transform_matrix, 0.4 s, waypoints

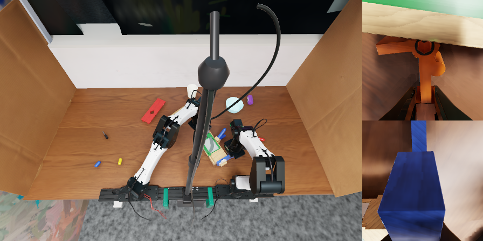R 184 -245 70, -4 4 -100, -90 -43 2, 12. L 380 -97 23, -8 -27 -96, -57 80 -18, 14. Camera -184 42 995, 55 -2 -84, -2 -100 1
right matrix: 0.430 -0.902 -0.043 0.184 -0.901 -0.431 0.044 -0.245 -0.058 0.020 -0.998 0.070; gripper: 0.012
left matrix: -0.818 -0.569 -0.085 0.380 -0.531 0.803 -0.269 -0.097 0.222 -0.175 -0.959 0.023; gripper: 0.014

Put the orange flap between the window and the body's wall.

right matrix: 0.430 -0.902 -0.040 0.184 -0.901 -0.431 0.044 -0.245 -0.057 0.017 -0.998 0.070; gripper: 0.010
left matrix: -0.813 -0.580 0.062 0.373 -0.580 0.794 -0.182 -0.094 0.056 -0.184 -0.981 0.032; gripper: 0.000
